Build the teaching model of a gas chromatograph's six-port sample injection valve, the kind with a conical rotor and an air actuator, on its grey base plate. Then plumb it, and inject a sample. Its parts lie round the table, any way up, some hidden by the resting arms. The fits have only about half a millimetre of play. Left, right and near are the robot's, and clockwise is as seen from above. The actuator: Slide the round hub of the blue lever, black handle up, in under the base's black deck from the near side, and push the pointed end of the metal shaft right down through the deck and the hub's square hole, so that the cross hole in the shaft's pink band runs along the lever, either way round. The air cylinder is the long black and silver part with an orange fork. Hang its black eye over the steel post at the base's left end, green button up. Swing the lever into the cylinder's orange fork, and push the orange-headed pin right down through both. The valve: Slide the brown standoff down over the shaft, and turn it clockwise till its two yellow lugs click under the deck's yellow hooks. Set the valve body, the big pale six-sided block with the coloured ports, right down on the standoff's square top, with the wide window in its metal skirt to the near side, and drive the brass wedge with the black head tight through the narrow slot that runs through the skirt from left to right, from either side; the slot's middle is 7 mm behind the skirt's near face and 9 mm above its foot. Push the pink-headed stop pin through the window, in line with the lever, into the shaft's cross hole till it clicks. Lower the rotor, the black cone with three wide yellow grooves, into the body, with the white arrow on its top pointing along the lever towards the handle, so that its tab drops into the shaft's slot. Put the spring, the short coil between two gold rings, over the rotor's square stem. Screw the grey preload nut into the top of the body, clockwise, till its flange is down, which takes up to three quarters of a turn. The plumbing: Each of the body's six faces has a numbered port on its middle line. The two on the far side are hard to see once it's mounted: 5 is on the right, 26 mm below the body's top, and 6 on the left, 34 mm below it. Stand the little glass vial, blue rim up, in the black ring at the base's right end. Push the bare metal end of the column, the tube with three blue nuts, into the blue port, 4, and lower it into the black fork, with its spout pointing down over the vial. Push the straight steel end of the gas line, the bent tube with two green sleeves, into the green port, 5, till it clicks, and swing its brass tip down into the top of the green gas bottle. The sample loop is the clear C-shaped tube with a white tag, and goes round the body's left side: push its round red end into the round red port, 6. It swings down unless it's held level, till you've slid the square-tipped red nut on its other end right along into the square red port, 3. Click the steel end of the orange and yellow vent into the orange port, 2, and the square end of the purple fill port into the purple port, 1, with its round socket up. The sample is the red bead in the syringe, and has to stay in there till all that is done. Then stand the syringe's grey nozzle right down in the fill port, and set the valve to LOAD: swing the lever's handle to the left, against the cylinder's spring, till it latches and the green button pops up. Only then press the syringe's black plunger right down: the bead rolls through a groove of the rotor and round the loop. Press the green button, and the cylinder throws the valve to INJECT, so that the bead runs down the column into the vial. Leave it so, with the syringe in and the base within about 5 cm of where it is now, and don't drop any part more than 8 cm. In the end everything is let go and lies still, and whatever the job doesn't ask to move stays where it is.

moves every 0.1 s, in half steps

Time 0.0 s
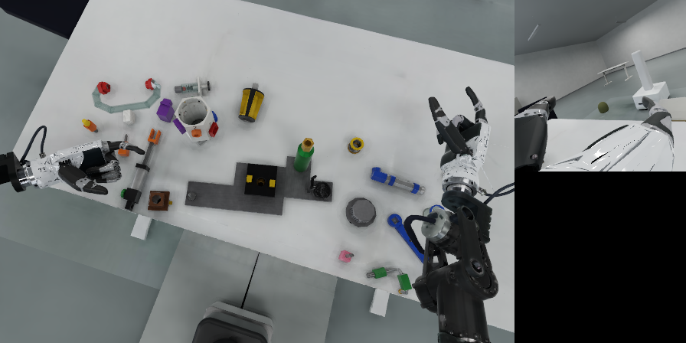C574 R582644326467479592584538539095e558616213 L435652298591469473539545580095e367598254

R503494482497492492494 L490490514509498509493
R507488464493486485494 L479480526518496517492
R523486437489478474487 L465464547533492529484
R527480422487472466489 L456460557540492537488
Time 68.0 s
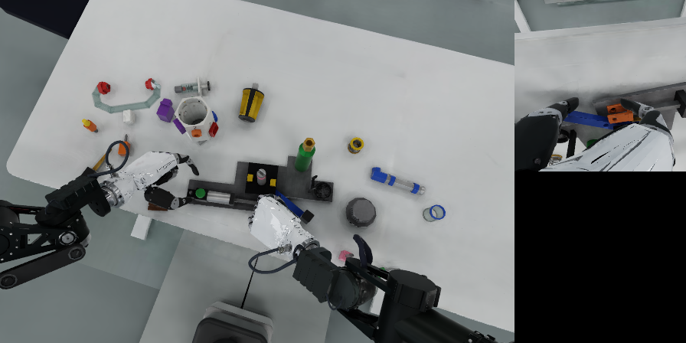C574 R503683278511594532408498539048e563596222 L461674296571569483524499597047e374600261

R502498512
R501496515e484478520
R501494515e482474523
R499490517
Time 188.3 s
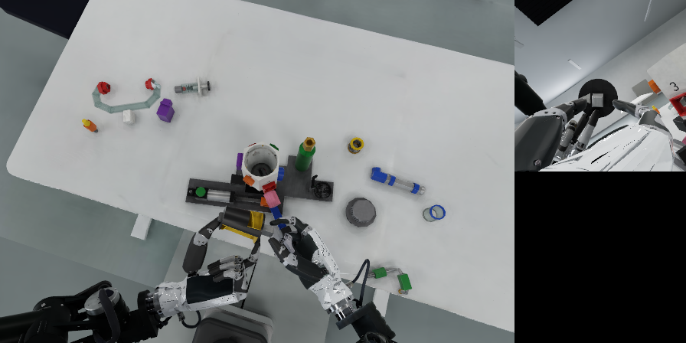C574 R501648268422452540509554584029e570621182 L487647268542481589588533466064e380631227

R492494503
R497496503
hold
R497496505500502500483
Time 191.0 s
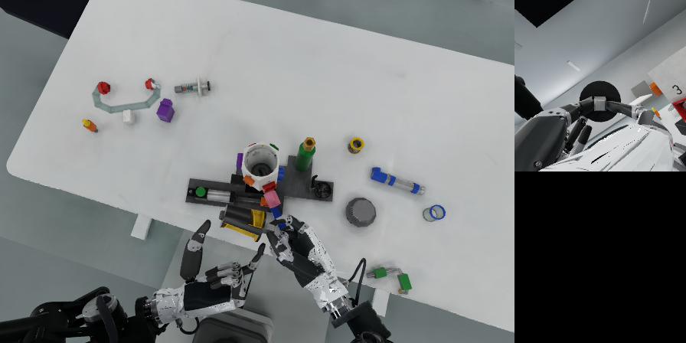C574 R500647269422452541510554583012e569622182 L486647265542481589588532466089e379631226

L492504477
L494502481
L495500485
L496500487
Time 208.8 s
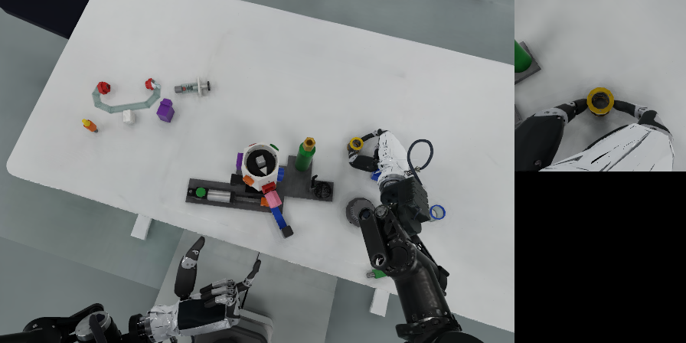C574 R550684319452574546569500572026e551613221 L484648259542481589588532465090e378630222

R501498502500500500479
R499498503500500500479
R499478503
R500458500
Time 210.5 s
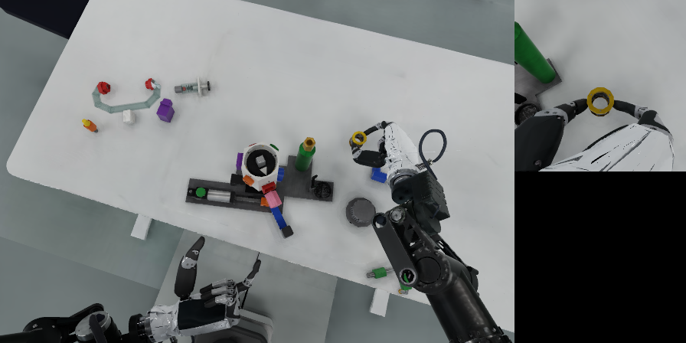C574 R547669316447574541562501578026e564605217 L484648259542481589588532465091e378630222

R484410459499466498490
R467398456501460497490
R446394453501454497490
R422402456501452497490
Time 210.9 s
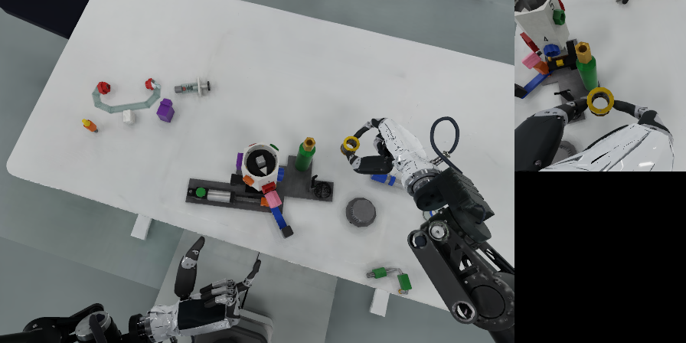C574 R536650306438575523536502593026e574593211 L484648259542481589588532465091e378630222

R410410464501454497490
R392424473500456500490
R384434480502458499490
R381452485503462501490
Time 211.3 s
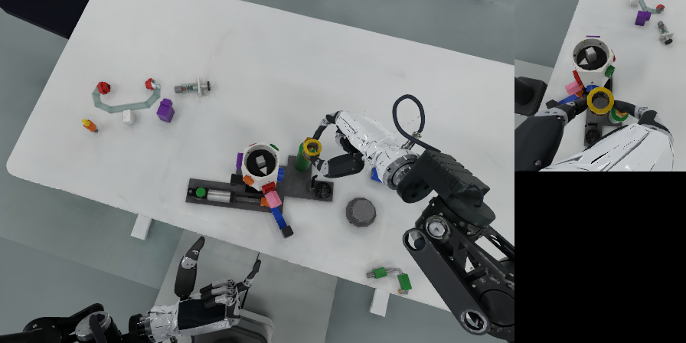C574 R516636300435576503506502600026e573585214 L484648259542481589588532465091e378630222

R385466490501468502490
R405480494500474500490
R422484494500478500490
R454510496500488500490
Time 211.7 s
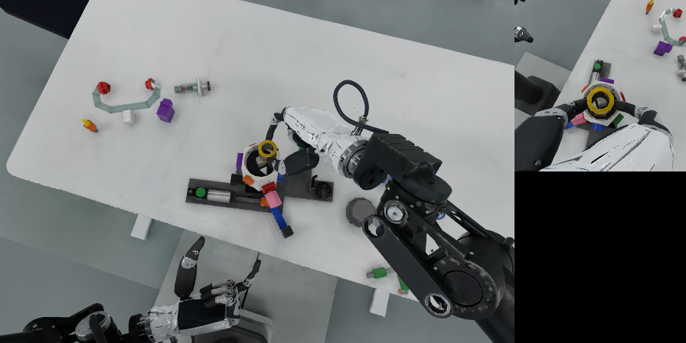C574 R499633299435576492490502599026e568584221 L484648259542481589588532465091e378630222

R478530499
R493528498
R495512497
R497502499
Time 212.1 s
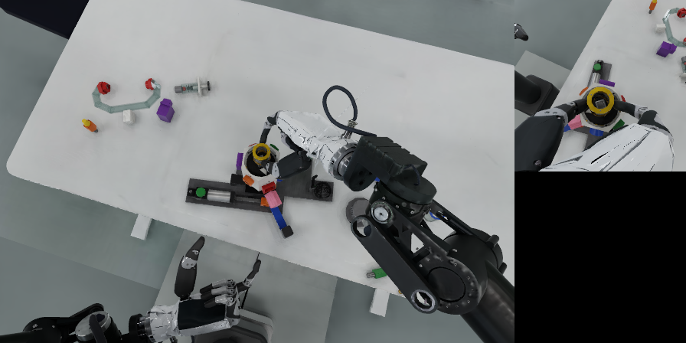C574 R497636299435576491489502599026e566586222 L484648259542481589588532465091e378630222

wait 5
R497506499503500501490
R497510499
R497512497
R497508499
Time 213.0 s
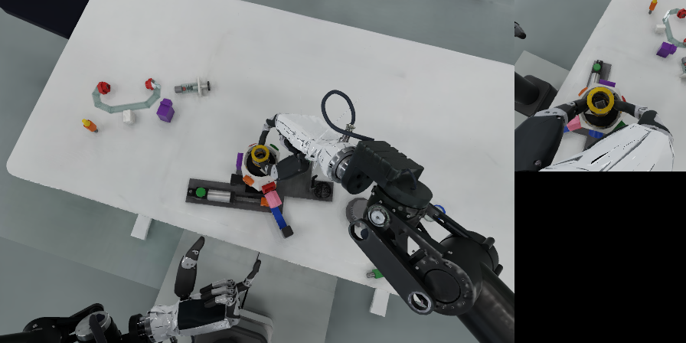C574 R497638299435575492489501599026e566587221 L484648259542481589588532465091e378630222

R500508500
R500508500
R500508500
R500508500
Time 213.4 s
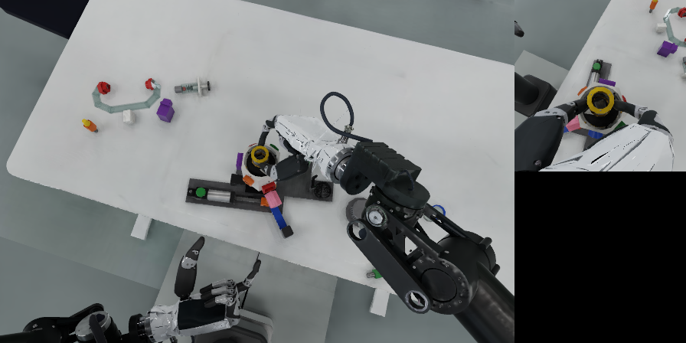C574 R497639299435575492489501599026e566588221 L484648259542481589588532465091e378630222

R502512499
R499516498
R499514498
R499514498
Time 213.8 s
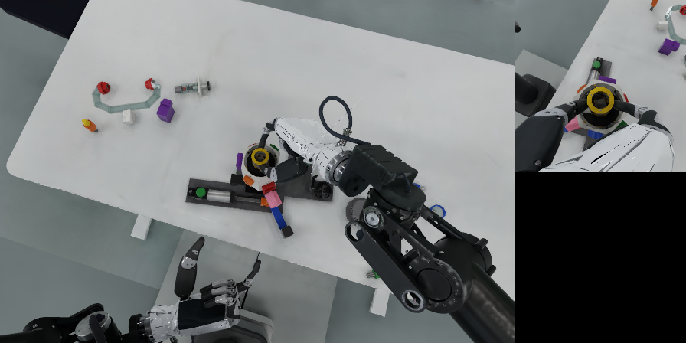C574 R497642299435575492489501599026e566589221 L484648259542481589588532465091e378630222

R500514500
R500512500
R500508500
R500508500
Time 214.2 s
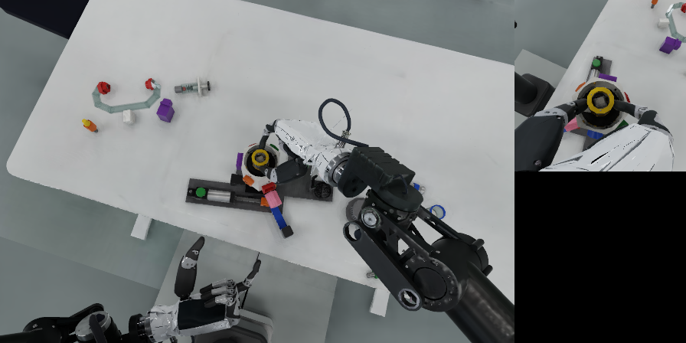C574 R497644299435575492489501599026e566590222 L484648259542481589588532465091e378630222

R499508498
R499508498
R499508498
R500504500
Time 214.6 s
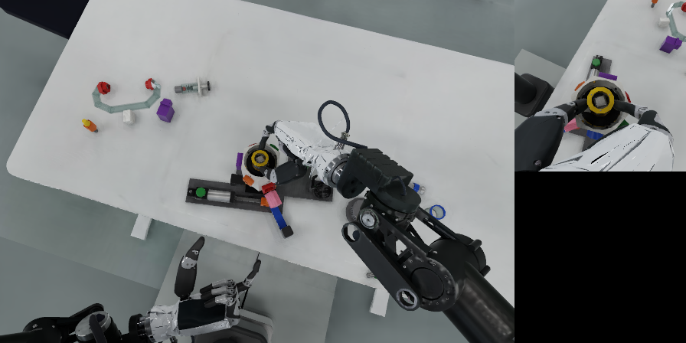C574 R497645299435575492489500599026e565591222 L484648259542481589588532465091e378630222

R502504499
R501504497
R501504497
R501504497
R501504497
R501504497
hold
R500500500
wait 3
R500500500500500500514
R500500500500500500513
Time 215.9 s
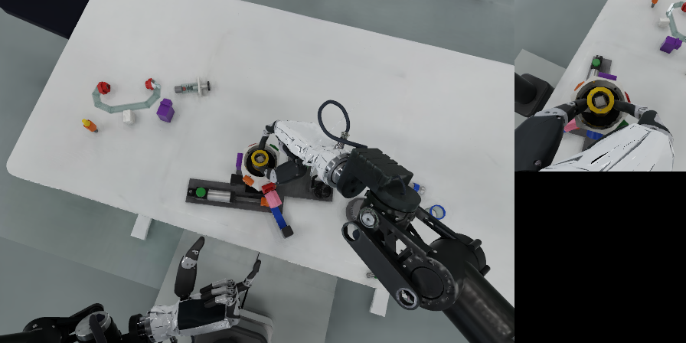C574 R497645299435575492489501599026e565591222 L484648259542481589588532465091e378630222

R500500500500500500509
hold
hold
hold
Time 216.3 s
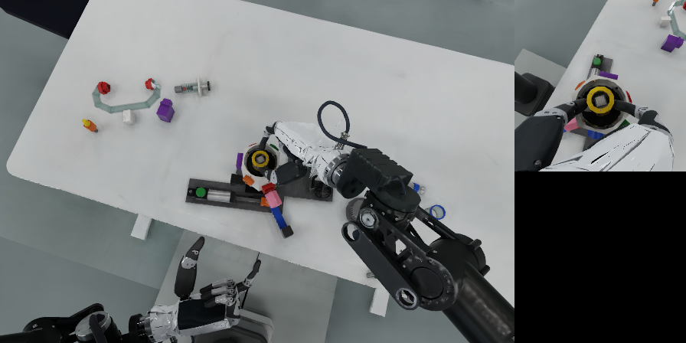C574 R497645299435575492489501599027e565591222 L484648259542481589588532465091e378630222

R501496502503500501515
R503494501501500502515
R503496501500500500510
R503496501500500500505
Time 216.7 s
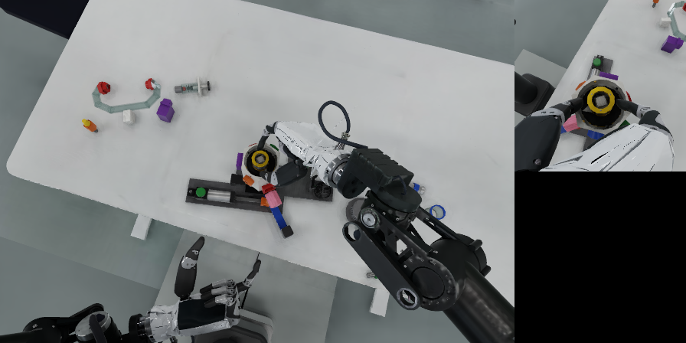C574 R497645299435575492488501599038e565590222 L484648259542481589588532465091e378630222

R507478508
R513462513
R518450517
R518448517
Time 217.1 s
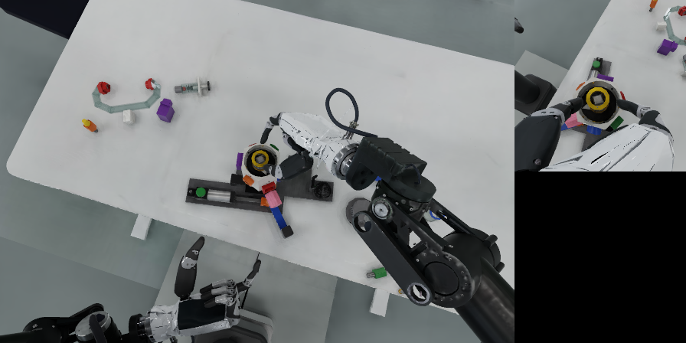C574 R499638300434575491488502599038e566588222 L484648259542481589588532465091e378630222

R513466513
R506486506
R503496501
hold
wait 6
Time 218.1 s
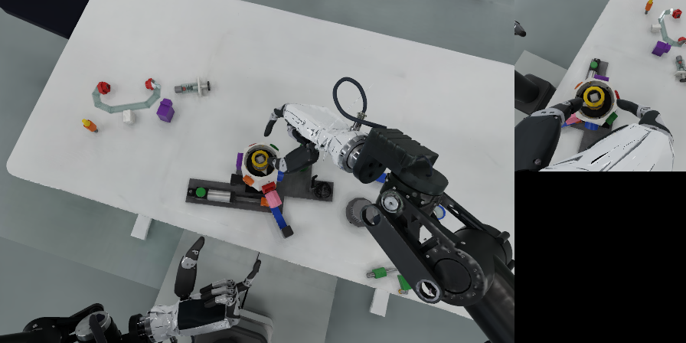C574 R500635301435575492488501599038e566586222 L484648259542481589588532465091e378630222

hold
R522512491501502497500
R543524484501504496500
R575544473499506492508
R592554467499506492508
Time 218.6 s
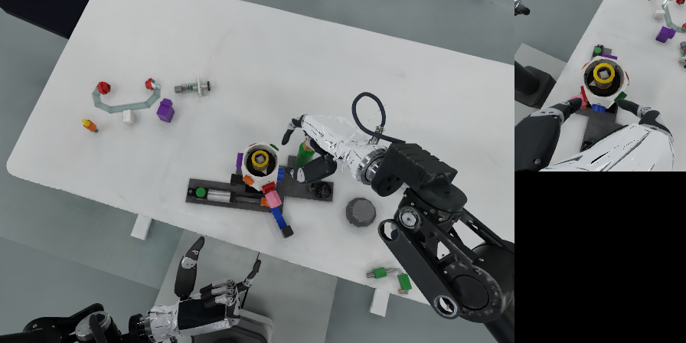C574 R507639299437577494490500599040e570586218 L484648259542481589588532465091e378630222

R606566463499506490522
R607574460499508490521
R604580459499508490511
R602582458499508490505
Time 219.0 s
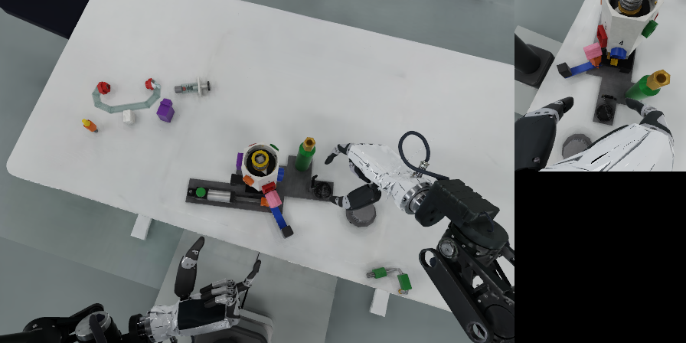C574 R530654290443582497494499600059e578589207 L484648259542481589588532465091e378630222

R597582462499508490500
R589582464499506492500
R574574469497504492500
R562566471497504492500
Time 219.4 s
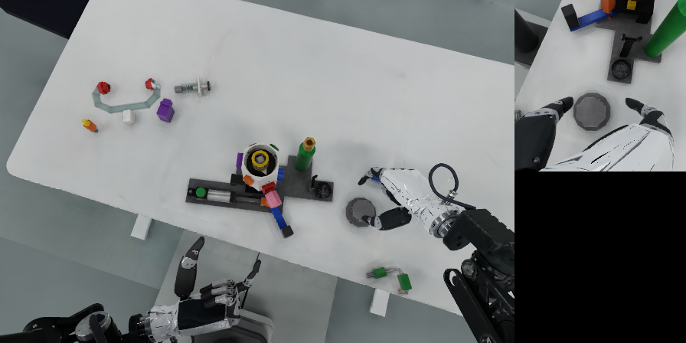C574 R547668285448586499497499600060e579592202 L484648259542481589588532465091e378630222

R546548479
R534540480497504499500
R516524491
R502514493
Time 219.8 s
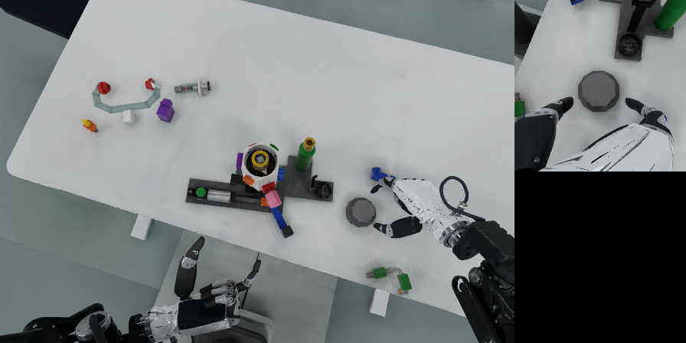C574 R553674282449586500500500600060e579595201 L484648259542481589588532465091e378630222

R497506497
R499506496
R499504496
R499504496
R499504498
hold
